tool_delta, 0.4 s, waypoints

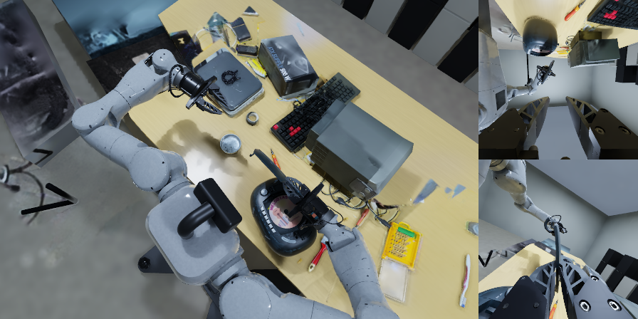R 154 1009 333, -66 -2 75, 68 -45 58, 6. L -55 946 569, 80 9 -60, 60 -1 80, 29. Camera 1262, 0 93 37, 100 0 0

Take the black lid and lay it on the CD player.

R503463394503466411494 L500501497500500500501
